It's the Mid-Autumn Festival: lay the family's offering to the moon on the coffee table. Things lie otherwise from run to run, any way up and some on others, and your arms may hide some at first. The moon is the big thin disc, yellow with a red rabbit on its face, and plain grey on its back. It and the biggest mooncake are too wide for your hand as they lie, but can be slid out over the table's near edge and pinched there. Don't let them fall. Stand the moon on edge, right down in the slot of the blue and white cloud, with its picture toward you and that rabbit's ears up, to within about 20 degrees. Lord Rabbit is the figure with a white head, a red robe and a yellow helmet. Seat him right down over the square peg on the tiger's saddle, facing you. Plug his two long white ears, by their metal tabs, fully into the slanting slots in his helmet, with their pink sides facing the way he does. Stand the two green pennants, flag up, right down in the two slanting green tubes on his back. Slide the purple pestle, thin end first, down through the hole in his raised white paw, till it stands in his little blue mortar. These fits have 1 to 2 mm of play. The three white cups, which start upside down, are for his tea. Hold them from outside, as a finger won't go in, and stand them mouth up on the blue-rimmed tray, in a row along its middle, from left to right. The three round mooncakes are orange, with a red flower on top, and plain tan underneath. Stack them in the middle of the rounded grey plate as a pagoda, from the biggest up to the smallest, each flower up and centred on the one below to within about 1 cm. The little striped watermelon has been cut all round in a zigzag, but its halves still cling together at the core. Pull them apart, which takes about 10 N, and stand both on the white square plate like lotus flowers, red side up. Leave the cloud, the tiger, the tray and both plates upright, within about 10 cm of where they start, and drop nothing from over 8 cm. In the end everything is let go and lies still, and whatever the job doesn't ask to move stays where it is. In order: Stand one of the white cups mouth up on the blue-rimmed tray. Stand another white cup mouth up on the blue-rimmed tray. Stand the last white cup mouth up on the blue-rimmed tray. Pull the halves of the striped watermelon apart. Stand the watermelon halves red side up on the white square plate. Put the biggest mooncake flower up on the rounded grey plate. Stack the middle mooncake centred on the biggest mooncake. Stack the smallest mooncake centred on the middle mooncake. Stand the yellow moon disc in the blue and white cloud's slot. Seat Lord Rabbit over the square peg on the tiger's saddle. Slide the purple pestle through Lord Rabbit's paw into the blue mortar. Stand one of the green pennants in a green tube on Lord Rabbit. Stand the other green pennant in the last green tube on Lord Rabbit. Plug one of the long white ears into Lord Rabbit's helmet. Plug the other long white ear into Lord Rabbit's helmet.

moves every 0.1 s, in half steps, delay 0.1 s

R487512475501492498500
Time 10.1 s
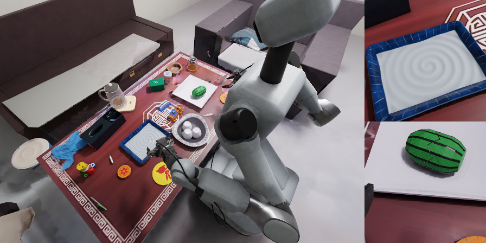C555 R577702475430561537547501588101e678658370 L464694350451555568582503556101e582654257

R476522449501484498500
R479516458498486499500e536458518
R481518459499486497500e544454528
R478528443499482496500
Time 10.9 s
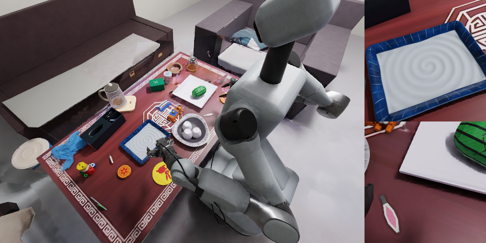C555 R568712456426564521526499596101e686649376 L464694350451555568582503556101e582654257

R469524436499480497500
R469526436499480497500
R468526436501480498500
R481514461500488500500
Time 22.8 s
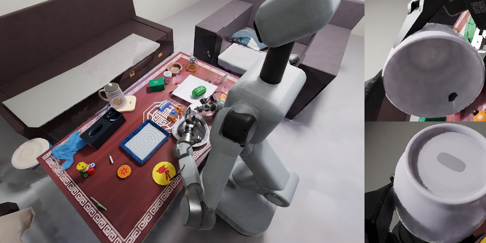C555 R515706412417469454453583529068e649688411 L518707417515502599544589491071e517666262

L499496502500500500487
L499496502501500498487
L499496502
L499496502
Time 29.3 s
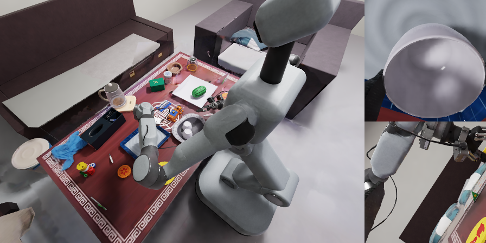C555 R530712420417469453453583529088e657679428 L435739381474597503486499401071e473649293

L500512500
L501514498
L501516498e491488503
L503514497e491484503
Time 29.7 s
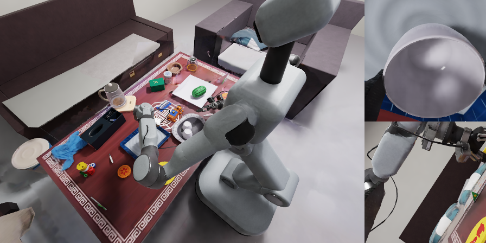C555 R530712420417469453453583529088e657679428 L435742381474597503486500401071e473649293

L499510496
L499512497
L499512497
L501514498
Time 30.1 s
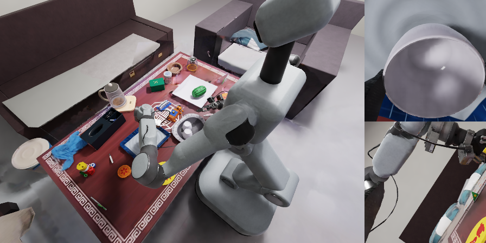C555 R530712420417469453453583529088e657679428 L434743381474597503486499401071e472648294

L501516498
L503514499e494492506
L503510499e492488504
L499504497
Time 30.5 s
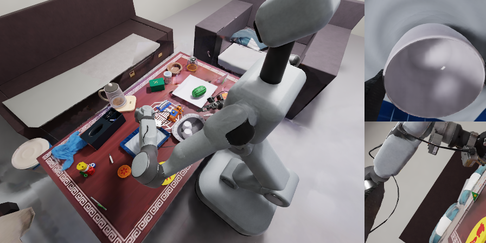C555 R530712420417469453453583529088e657679428 L435746381474597503486499401071e471648294

L497504497
L499506497
L499506497
L501508498
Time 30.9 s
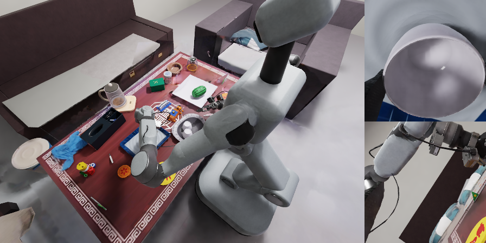C555 R530712420417469453453583529088e657679428 L434746381474597503486499401071e471647295

L503508499
L503508499e494492505
L503508499e494492505
L500500500
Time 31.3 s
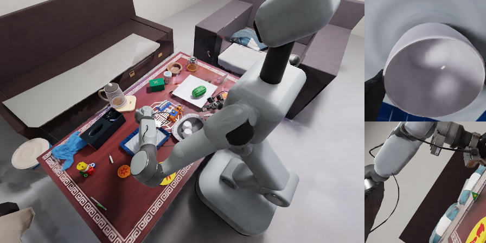C555 R530712420417469453453583529088e657679428 L434747381474596503486499401071e470646295

hold
hold
hold
L500500500500500500514
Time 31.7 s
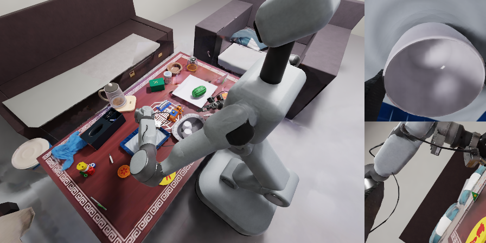C555 R530712420417469453453583529088e657679428 L434747381474597503486499401071e470646295

L500500500500500500514
L500500500500500500512
hold
hold
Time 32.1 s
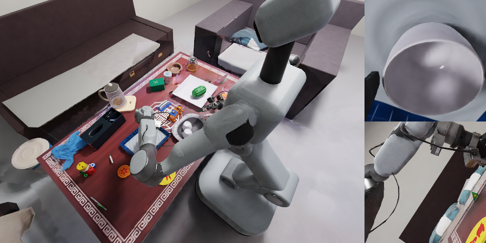C555 R530712420417469453453583529088e657679428 L434747381474597503486499401084e470646295

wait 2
L504484499
L509468499
L510444501
L512432502
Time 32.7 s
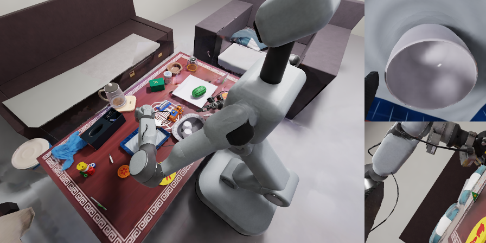C555 R530712420417469453453583529088e657679428 L436742380475597502486498401084e470644293

L513416504
L516408503
L507442504
L501480504e495484496
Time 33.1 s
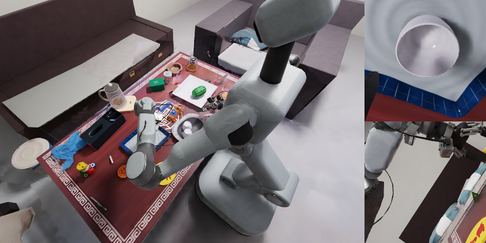C555 R530712420417469453453583529088e657679428 L439727381474597503486499401084e469639291

Le496488499
hold
hold
hold
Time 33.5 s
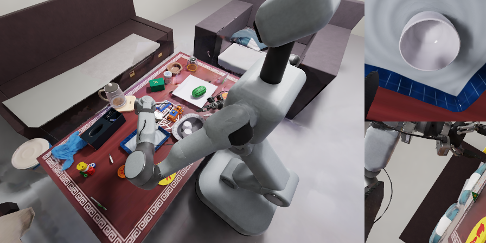C555 R530712420417469453453583529088e657679428 L439727381474596503486499401084e468638291

hold
R506488495 L526500510499508497500
R511474491 L552500522497518495500
R514468488 L570502530497522495505
R512468487 L570502530495522494505
R507476492 L552502522497518495500e487484523
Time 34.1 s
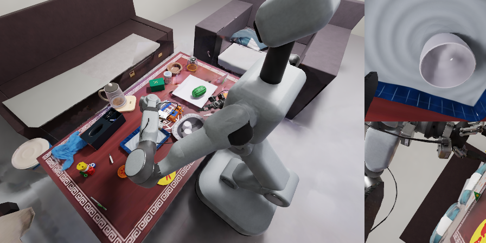C555 R533707418417470453453583529088e661676428 L451727385478597504473498404088e467638294

R509474492 L551500524497518495505e484478524
R511470491 L554498521495520496500
R512472489 L559500525497520495500
R510472488 L559502525497520495505
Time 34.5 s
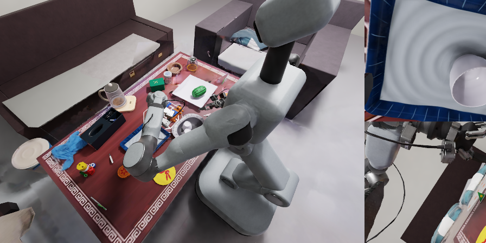C555 R534702416417470453453583529088e665673429 L462727390482598505461497408092e465637299

R512470489e520478510 L563502526495522494500e486486540
R512470489e519478512 L563500526495520494500e483478543
R513470485 L556498523497520497500
R513468485 L563500526497522497500
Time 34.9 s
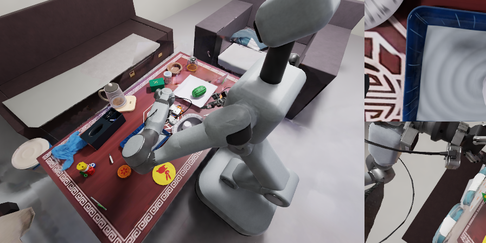C555 R537697415417470453453583529088e669669430 L474727395487599504449497414096e463636307

R512468489 L563502526495522494500
R512466489 L563502526495522494500e485478554
R512466487 L561500525495520494500e484470560
R512468487 L556500523497520497500
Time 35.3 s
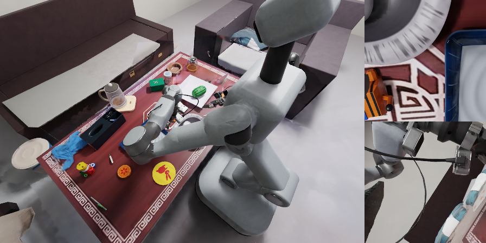C555 R539691413417470453453583529088e673664430 L488728400492600503436497423096e462635316

R512466487 L559502526497522497500
R512466489 L563502526495522494500e495480563
R512468489 L557500524495518494500e493470563
R509478492 L523500513498512499500
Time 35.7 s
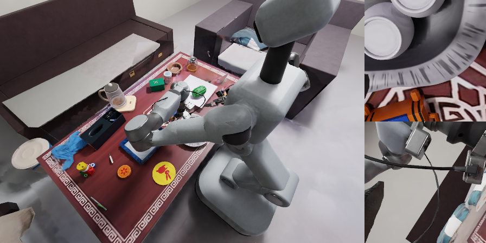C555 R541686411417470453453583529088e677660431 L499728405496600502427498432096e461633326

R506482494 L522502511498510499500
R506484495 L526502510498510499500e496468539
R506484494 L527500513499510497500e497460545
R504486495 L514498509497508501500
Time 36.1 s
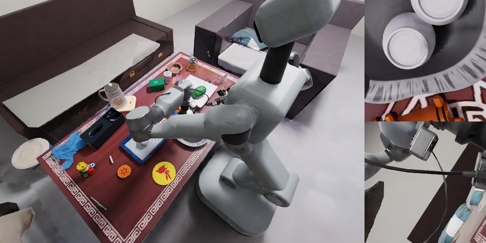C555 R543682409417470453453583529088e679657431 L506728408498600501421499438096e460628334

R503486497 L513500506498506499500
R503488497 L513502506e501474525
R503492497 L509502505500504500500e498466527
R503492497 L503500505499506502500
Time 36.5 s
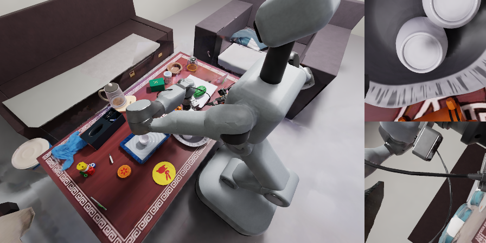C555 R543681409417469453453583529088e680656431 L509728409499600501419500441096e460624339

R503492499 L506500502
R503492499 L510500503498504499500
R503494499 L509500505e501474523
R501496498 Le500474519
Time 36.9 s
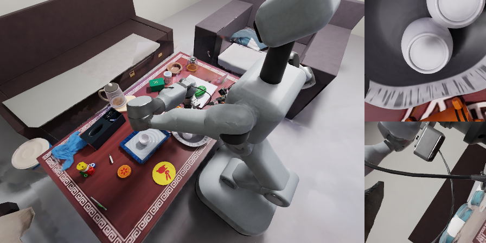C555 R544680408417469453453583529088e680655431 L512728410500600500418500443096e461622342

L494500500
L494502498
hold
hold
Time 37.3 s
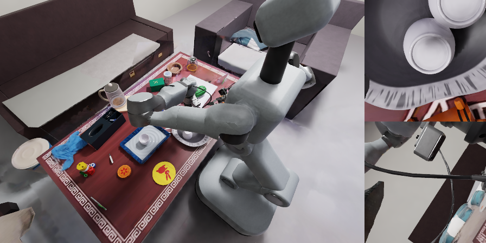C555 R544679408417469453453583529088e680655431 L511728410499600500418499443096e461621344

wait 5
L501522503
L503546503
L506564500
L506570500
L504544499
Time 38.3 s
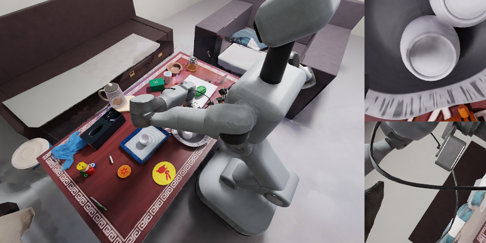C555 R544679408417469453453583529088e680655431 L511739411499600501418499443096e462625346

L507538498
L505540504
L505544497
L503536499
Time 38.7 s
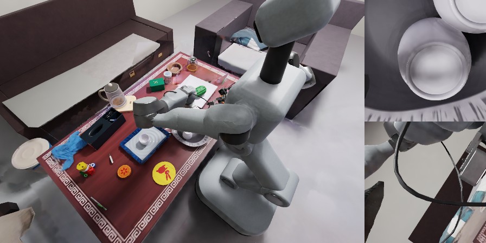C555 R544679408417469453453583529088e680655431 L511746411499600500418499443096e464629348

L504528499
L505524497
L504520499
L504514499
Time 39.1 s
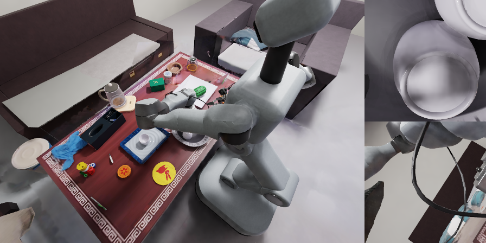C555 R544679408417469453453583529088e680655431 L511751411499600500418499443096e465632348

L504512499e504516495
L504514499e504518493
L504514499
L503512499
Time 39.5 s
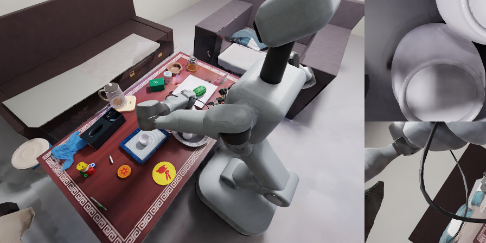C555 R544679408417469453453583529088e680655431 L511754411499600500418499443096e465635348

L504508501
L506504500501502498460
L504502499501502498460
L503502497500500500471
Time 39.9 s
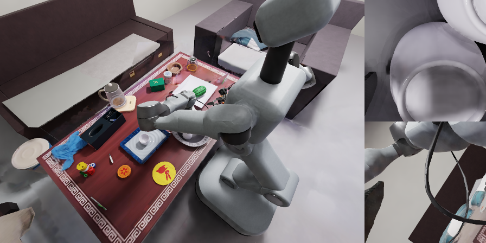C555 R544679408417469453453583529088e680655431 L511754412499600500417500444067e465635348

L503500497500500500489
L505500497500500500490
L503500499500500500490
hold
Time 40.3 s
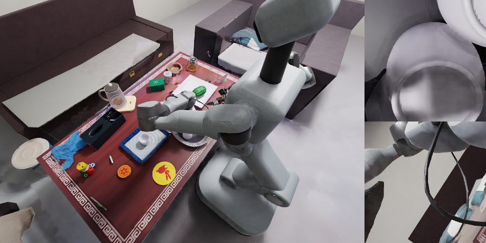C555 R544679408417469453453583529088e680655431 L512754411499600500417500444067e465635348

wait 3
R495500503501500503500 L497484503
R491498503 L491466508
R490500505503500503500 L487444515506498494490
R491502503 L486432517512496489490
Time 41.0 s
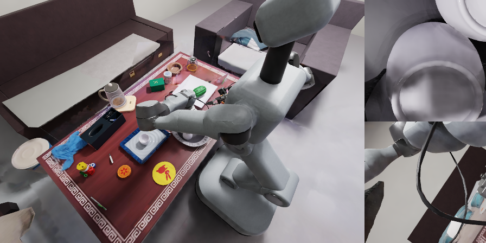C555 R542679409418469453451582530088e679656431 L511749412501600501418502443067e464632344

R489502503502500501500 L489436509519492485490
R489502503504500501500 L498442506525490479490
R491502503 L499448497526490477490e485496386
R491502503501500503500 L498450499526490477490e496500386
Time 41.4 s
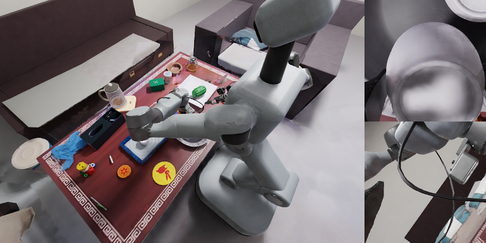C555 R540679410418469452450580533088e678658431 L509737413514598517423522440067e460628327

R489502503501500503505 L504452499527490475490
R489502503503500503505 L503452499527490475490
R489502503 L501452498527488475490
R488502505504500501500 L499452497527488475490
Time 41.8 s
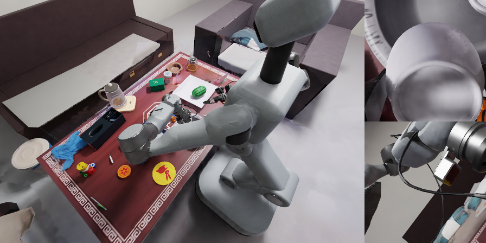C555 R538679410418468452449579534093e676660431 L510728413529588537434547441067e461627306

R488502505504500501500 L499452496526488477490
R486502504503500503500 L497454495526488477490
R486502504 L499454496527490475490
R486502504503500503500 L497454495527490475490
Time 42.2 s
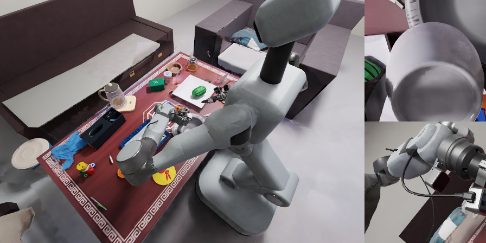C555 R535679411419467451447577536093e674663431 L510718412540572556449569448067e465625290

R488502505503500503505 L495456496526488477490
R488502505503500503505 L494456494526488477490
R486502504503500503505 L495456494526488477490
R486500504503500503500 L493458496524488476490
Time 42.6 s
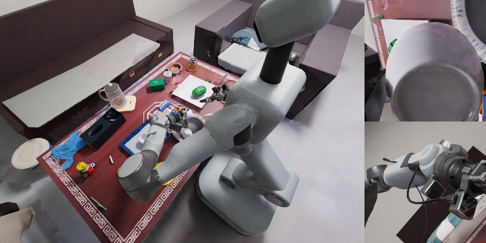C555 R532679412420467451446575538097e672665432 L510708411546552572467586460067e470624280

R486502504503500503500 L493456496524488476490
R486502504504500501500 L491456495526488477490
R486502504504500501500 L494458494526488477490
R486500506505500504500 L494460494524488476490
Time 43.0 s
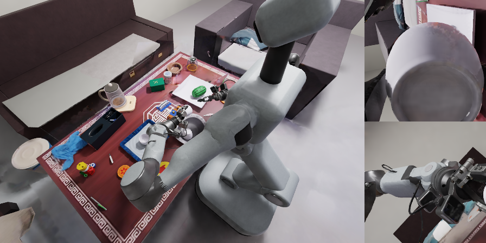C555 R530679413420467450445573541098e669668432 L509698411547528584486596476067e473625275

R486502506 L495460494525490474490
R486502506503500503500 L495460494527490475490
R486502504505500504500e485516493 L495462494526488477490
R484500504505500504500e485516493 L498462493524488476490
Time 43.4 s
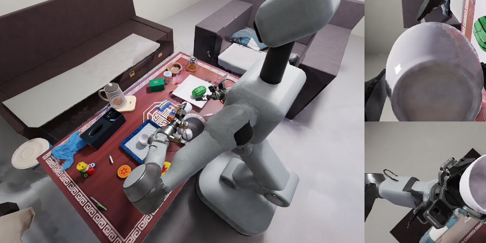C555 R527679413421467449443570543098e667670432 L508688410543502590505600495067e474628274

R485500508503502503500 L498460493525490474490
R485500508503500503500 L497458495525490474490e510536503
R490502505 L499478497515494486490e509526499
R492502504502500501500 L496478499514494488490
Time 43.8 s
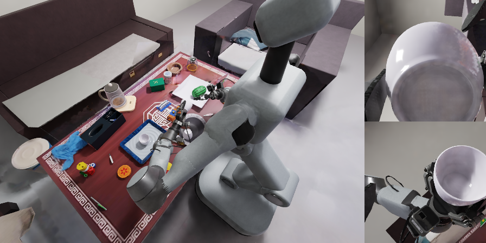C555 R524678415421466449441567545098e664672432 L508681409536482591520597511067e475633274

R491504501502500501500 L494468498517492486490
R491502501 L498472499515494486490
R494502500 L498484499509496490490
R496502501502500501500 L497486501509496492490
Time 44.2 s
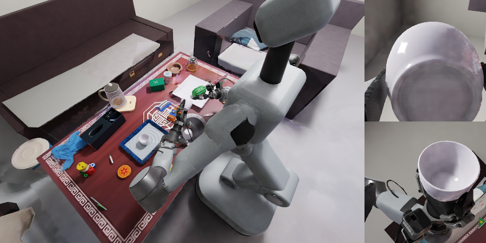C555 R523678415421466448441566546098e663673432 L508676408530471591528594521067e476636275

R496502501 L496484499511496493490
R495502503 L496484499509496492490
R496502501502500501500 L496486501508496494490
R496502501 L497484501508498494490
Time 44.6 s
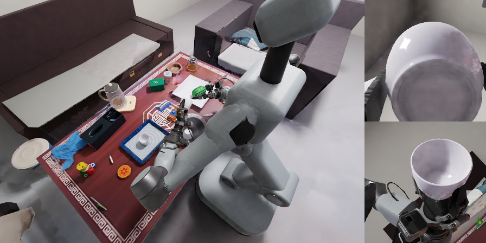C555 R522678415422466448441565547098e662674432 L507673408526464589532591527067e476638276

R495502503 L498484499508498494490
R496502501501500503500 L494484498508496494490
L496490501506498495490
L497496501
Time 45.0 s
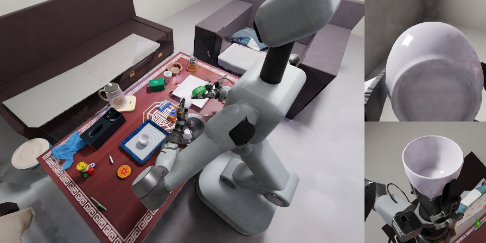C555 R521678416422466448440564548098e661675432 L507671408524459588535588532067e476640277

L497498501
L497496501
L497496501
L497496501
L497496501
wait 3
R479490485
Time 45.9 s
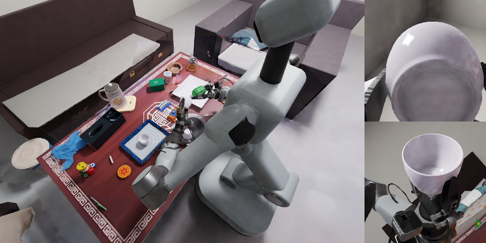C555 R521678416422466448440564548098e660675432 L507671408524458588535588532067e476640278

R459480471
R452470460
R457474464
R466478473502498501500
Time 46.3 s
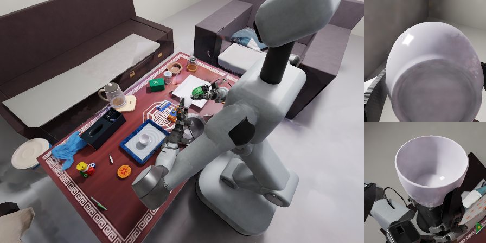C555 R512675410422466448440564548098e656678431 L507671408524458588535588532067e476640278

R473482479
R476484482
R481488481e486514483
R484490485e490512484
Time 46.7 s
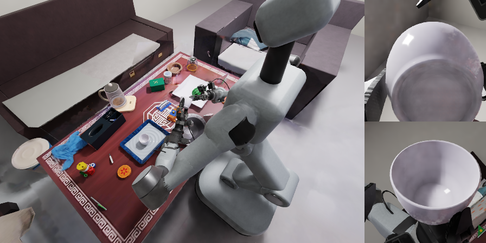C555 R507673405422467447440564548098e653681430 L507671408524458588535588532067e476640278

R487490494
R491494495
R492494493
R490494491
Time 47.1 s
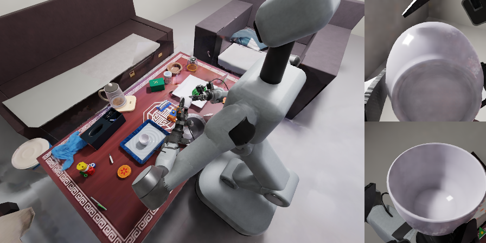C555 R505671405422467447440564548098e651682428 L507671408524458588535588532067e476640278

R490494491
R492494491
R494496494
R497496497500500500460
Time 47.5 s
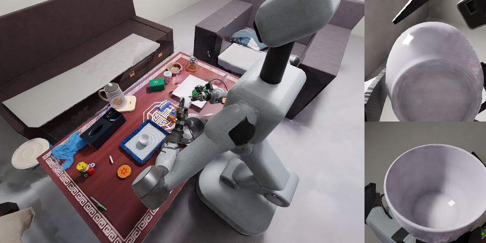C555 R503671403422466447440564548098e650683428 L507671408524458588535588532067e476640278

R499498497500500500460
R499498497500500500469
R498500499501500498488
R498502499501500498488
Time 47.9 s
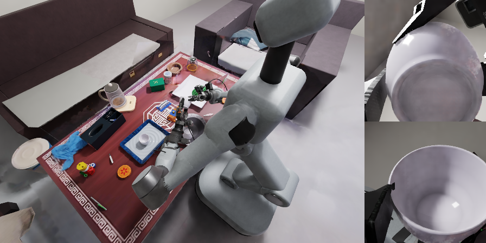C555 R503670403422466447440563548069e650683428 L506671408523458588535588533067e476640278

R500502500499500497488 L504502499
L504502499
L504502499
L504502499
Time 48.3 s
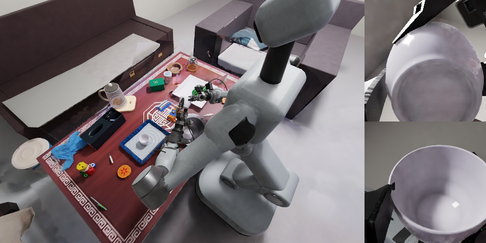C555 R503670403422466447440564548069e650683428 L506671408523458588535588533067e476640278

L504502499
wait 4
L504502499498500499522
L504502499498500499522
L500500500500500500517
L496504499499500502505
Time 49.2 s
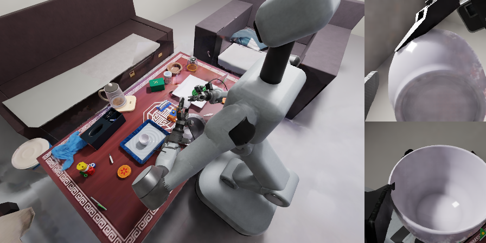C555 R503671403422467447441564548069e650683428 L507670408524458588535588532088e476640277

L496504499
hold
hold
L496504492
L495508484
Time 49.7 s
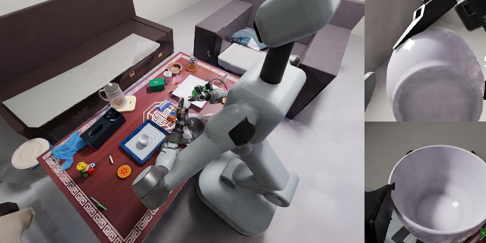C555 R503670403422467447440564548069e650683428 L507671407524458588535588533088e476640277

L494512477
L495514475
R490500514509502499490 L496516474
R480502525516502496490 L494518471
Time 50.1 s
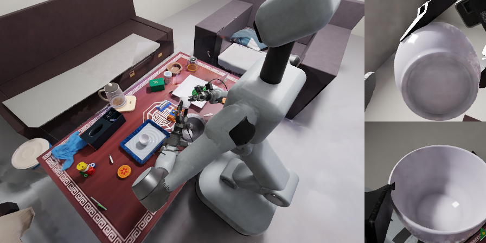C555 R503671403422468447441564549069e650683429 L505672403524458588534588533088e477639276

R461514519523502493490 L494522467e515502479
R447528502528504490490 L493524462e517502478
R442534491530504490490 L487522460
R441536486530502492490 L486522462
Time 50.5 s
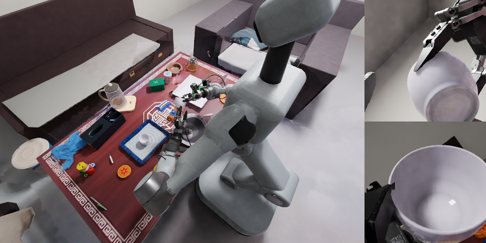C555 R493677405418485444447557563069e644683434 L504676395524458588535588533088e479639273

R457522489518502495490 L491516474
R459528491519502493490 L499510489
R451544489526502491490 L503504497
R454532492521502494490e462512501 L503502499e511506491
